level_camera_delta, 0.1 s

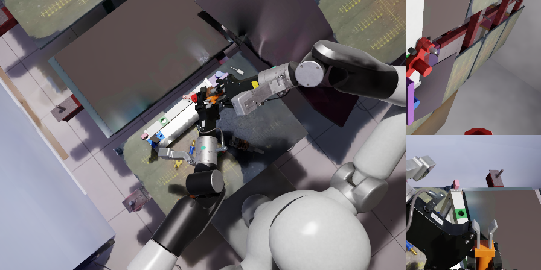R 36 866 168, -80 59 -13, -40 -35 85, 16. L 16 951 191, 3 30 95, -57 -78 26, 38. Camera 1302, 0 100 8, 100 0 0

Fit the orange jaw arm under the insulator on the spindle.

R502504503500500500484 L500500500500500500462
